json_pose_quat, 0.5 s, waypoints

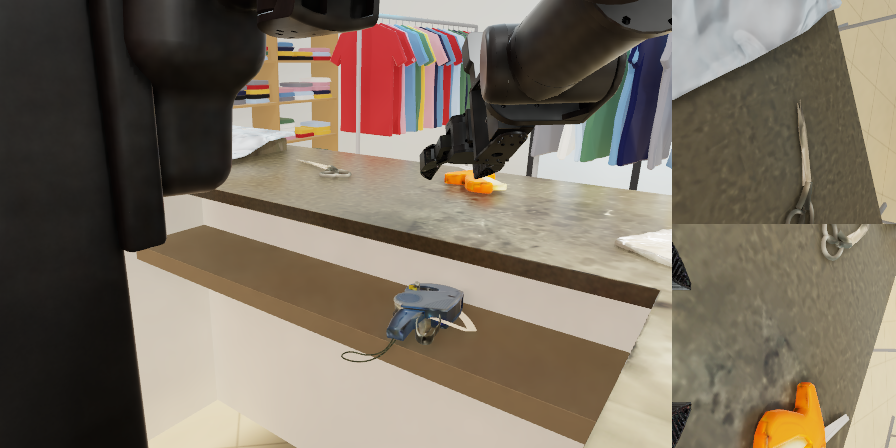R 360 -214 386, 64 58 -50, 67 -75 0, 67. L 267 446 476, 76 -29 -59, -37 -93 -2, 105. Camera -406 -595 554, 74 60 -30, 63 -78 0
{"right": {"position": [0.360, -0.214, 0.386], "rotation": [0.179, -0.811, -0.308, -0.465], "gripper": 0.067}, "left": {"position": [0.267, 0.446, 0.476], "rotation": [0.076, 0.875, -0.172, 0.447], "gripper": 0.105}}

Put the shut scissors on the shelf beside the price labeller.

{"right": {"position": [0.452, -0.039, 0.379], "rotation": [0.214, -0.781, -0.374, -0.452], "gripper": 0.061}}
